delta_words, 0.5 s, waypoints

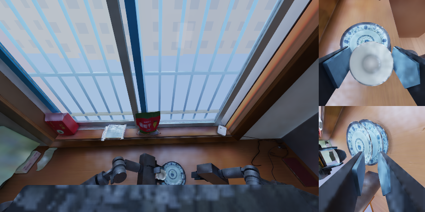R 211 724 189, -65 75 14, 73 66 -17, 18. L 14 726 196, 71 71 2, 3 -1 -100, 60. Base. Camera 880, 0 68 74, 100 -1 0

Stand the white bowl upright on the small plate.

R right 0 close 1 L right 78 up 3 away 18 ccw 2 close 11 B500500500
